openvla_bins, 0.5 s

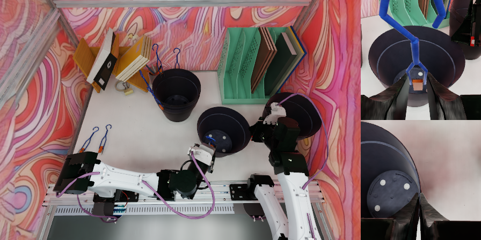R 306 34 747, -10 -50 86, 98 8 17, 2. L 112 93 625, 50 -77 40, 86 39 -34, 23. Camera 849, -1 -50 -86

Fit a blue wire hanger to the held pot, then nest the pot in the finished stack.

128 128 128 128 128 128 0 130 131 134 130 123 129 0
